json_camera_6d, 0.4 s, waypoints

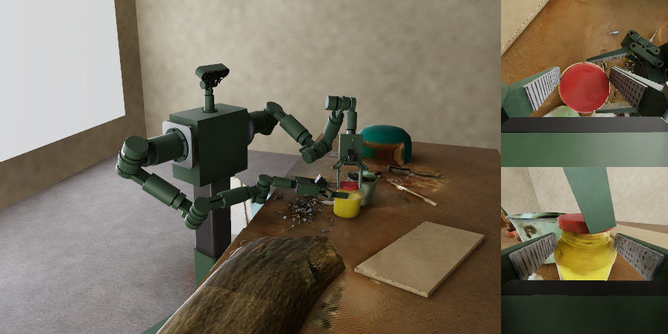R 394 102 1880, 98 14 11, 6 34 -94, 85. L 404 80 1850, -5 100 -7, -99 -4 10, 77. Base. Camera 841, 0 -94 -34
{"right": {"position": [0.394, 0.102, 1.880], "rotation": [0.174, -0.930, -0.325, 0.059, 0.339, -0.939], "gripper": 0.085}, "left": {"position": [0.404, 0.080, 1.850], "rotation": [-0.100, -0.073, -0.992, -0.994, -0.041, 0.103], "gripper": 0.077}, "base": [0.000, 0.000, 0.000]}

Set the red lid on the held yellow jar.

{"right": {"position": [0.394, 0.102, 1.880], "rotation": [0.174, -0.930, -0.325, 0.059, 0.339, -0.939], "gripper": 0.085}, "left": {"position": [0.405, 0.087, 1.853], "rotation": [-0.101, -0.072, -0.992, -0.994, -0.038, 0.104], "gripper": 0.067}, "base": [0.000, 0.000, 0.000]}
